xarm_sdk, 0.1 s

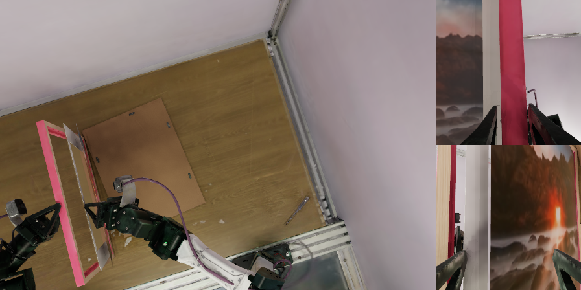R 346 80 276, 50 76 -42, -2 -47 -88, 70. L 367 169 323, 52 -85 -6, 1 -7 100, 21. Camera 331 -248 1233, 8 -2 -100, -29 -96 0
right.set_servo_cartesian([345.7, 80.2, 276.0, -115.2, -12.9, -27.4])
right.set_gripper_position(666)
left.set_servo_cartesian([367.0, 169.5, 323.5, 93.6, -1.7, 31.5])
left.set_gripper_position(198)

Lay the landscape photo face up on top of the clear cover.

right.set_servo_cartesian([346.0, 80.9, 277.3, -114.8, -13.1, -27.2])
right.set_gripper_position(668)
left.set_servo_cartesian([366.9, 169.4, 323.4, 93.6, -1.8, 31.4])
left.set_gripper_position(0)
